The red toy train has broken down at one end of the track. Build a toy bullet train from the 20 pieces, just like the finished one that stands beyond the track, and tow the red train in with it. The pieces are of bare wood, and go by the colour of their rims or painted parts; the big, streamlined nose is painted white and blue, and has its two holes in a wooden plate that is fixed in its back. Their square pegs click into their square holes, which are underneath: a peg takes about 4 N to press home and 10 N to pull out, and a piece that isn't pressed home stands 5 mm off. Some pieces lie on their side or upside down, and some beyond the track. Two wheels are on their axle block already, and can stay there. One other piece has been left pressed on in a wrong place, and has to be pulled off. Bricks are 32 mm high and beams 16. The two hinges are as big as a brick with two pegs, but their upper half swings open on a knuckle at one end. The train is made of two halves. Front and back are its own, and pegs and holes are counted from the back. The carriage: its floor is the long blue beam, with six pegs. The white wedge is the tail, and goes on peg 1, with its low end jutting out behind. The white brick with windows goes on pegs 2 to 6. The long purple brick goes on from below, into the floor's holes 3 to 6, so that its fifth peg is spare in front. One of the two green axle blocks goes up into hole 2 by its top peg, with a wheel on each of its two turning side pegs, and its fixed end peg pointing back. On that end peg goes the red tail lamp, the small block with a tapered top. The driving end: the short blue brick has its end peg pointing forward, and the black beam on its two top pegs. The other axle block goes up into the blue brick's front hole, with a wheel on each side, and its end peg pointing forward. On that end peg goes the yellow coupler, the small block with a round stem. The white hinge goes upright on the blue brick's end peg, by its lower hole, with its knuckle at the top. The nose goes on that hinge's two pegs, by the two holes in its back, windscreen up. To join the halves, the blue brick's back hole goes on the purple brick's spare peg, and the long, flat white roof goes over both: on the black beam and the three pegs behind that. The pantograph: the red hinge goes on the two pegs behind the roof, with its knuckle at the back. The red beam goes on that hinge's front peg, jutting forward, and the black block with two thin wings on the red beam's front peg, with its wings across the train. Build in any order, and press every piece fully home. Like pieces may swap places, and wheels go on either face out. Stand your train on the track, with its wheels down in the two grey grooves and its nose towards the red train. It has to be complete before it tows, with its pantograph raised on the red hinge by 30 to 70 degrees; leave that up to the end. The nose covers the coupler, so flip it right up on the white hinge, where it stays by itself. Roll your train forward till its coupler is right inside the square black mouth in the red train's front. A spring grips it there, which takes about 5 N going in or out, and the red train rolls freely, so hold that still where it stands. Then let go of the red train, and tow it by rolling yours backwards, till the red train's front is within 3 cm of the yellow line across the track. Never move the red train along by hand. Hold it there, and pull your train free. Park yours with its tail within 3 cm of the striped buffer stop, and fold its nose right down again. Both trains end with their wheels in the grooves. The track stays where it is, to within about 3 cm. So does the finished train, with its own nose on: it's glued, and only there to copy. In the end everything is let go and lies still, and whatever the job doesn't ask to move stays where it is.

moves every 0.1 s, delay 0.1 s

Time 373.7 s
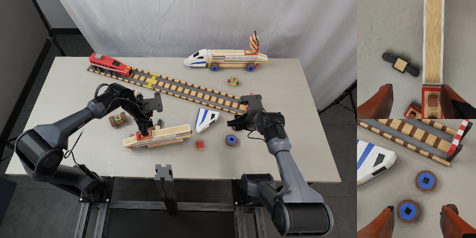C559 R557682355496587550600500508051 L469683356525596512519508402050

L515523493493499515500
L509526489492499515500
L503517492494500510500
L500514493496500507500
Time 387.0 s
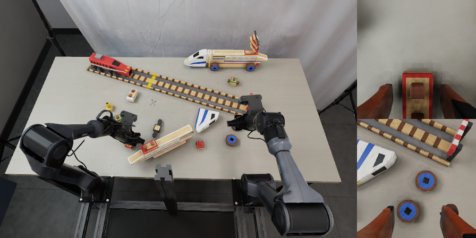C559 R557682355496587550600500508051 L442719355509597523593500463050

L500503500
L500502500500500501494
L500501500500500501494
L500500500500500500469
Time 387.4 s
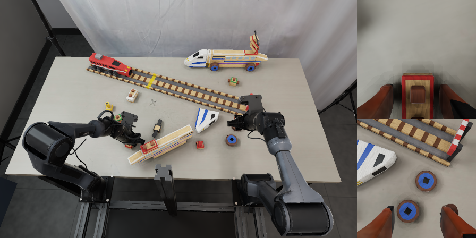C559 R557682355496587550600500508051 L442720355509597523593501463047

L501499500500500500471
L501499500500500500485
L501499500500500500487
L501499500500499500487
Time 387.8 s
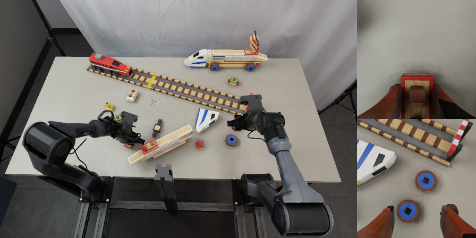C559 R557682355496587550600500508051 L441720355508597523593501463031

L501499500500499500487
hold
hold
hold
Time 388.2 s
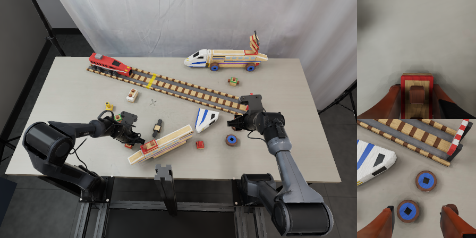C559 R557682355496587550600500508051 L442720355508597523593501464031

hold
hold
L501489501
L501478501500501499490
